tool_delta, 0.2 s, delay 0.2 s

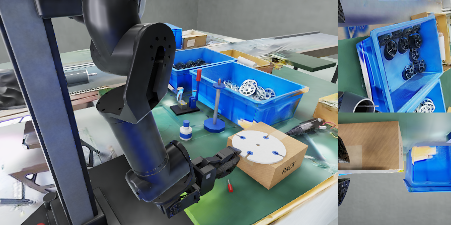R 197 438 505, 82 0 57, 1 -100 -1, 22. L -216 266 1174, 77 61 20, 22 3 -97, 92. Camera 523, 0 50 86, 100 0 0

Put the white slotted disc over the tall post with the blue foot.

R497502517499499499497
